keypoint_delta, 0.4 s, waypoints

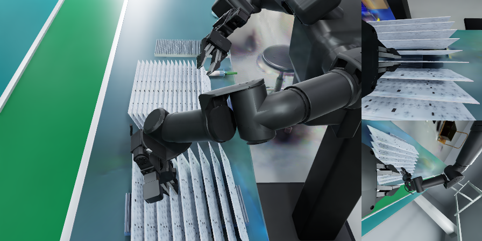R 79 596 895, -37 30 -88, -82 -56 15, 29. L -24 873 640, 37 93 3, -92 37 -9, 12. Camera 983, 0 67 74, 100 0 0

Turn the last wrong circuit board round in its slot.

R500500500504502499497497500 L478432497491503500505498502
